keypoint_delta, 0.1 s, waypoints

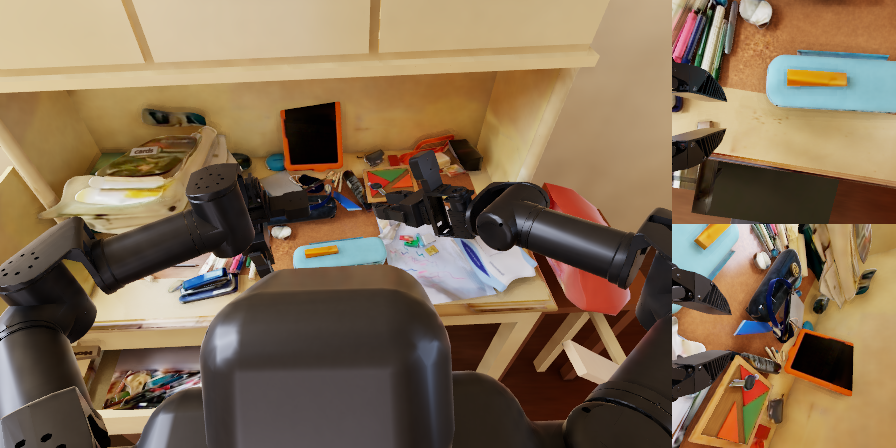R 93 685 694, -59 51 63, 74 3 67, 40. L -168 725 541, 11 99 2, 17 0 -99, 30. Camera 803, -2 74 68, 100 3 0

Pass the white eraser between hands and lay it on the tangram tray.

R464495433464488423431487458 L454535465479501493476500502
